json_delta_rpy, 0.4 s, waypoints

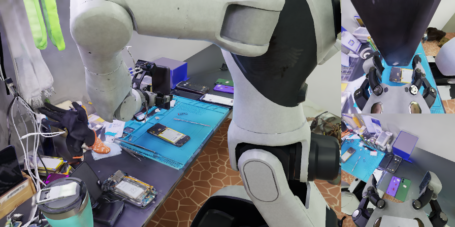R 278 -431 291, 76 35 -56, 43 -90 2, 120. L 316 85 154, 0 -97 -26, -100 -1 1, 81. Camera -136 791 549, 44 -75 -49, -87 -50 0

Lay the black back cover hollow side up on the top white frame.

{"right": {"position": {"x": 106.1, "y": 110.9, "z": 28.8}, "rotation": {"roll": -1.0, "pitch": -5.3, "yaw": 18.3}}, "left": {"position": {"x": 0.1, "y": 0.0, "z": 0.0}, "rotation": {"roll": 0.0, "pitch": 0.0, "yaw": -0.1}, "grip": 0.54}}
